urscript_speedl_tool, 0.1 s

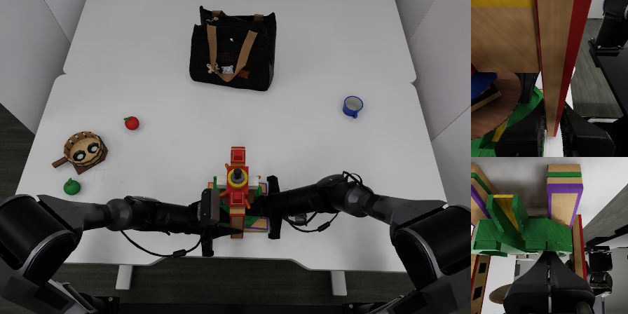R 35 762 231, -77 64 3, -3 1 -100, 0. L 4 747 190, 87 49 0, 1 -2 -100, 15. Camera 848, 0 90 45, 100 0 0

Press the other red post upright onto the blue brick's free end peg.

speedl(in_tool([0.000, 0.008, 0.001, 0.00, 0.00, 0.00]), a=5) # right
rq_move(255) # right
speedl(in_tool([0.005, -0.055, -0.004, 0.16, 0.01, 0.09]), a=5) # left
rq_move(255) # left
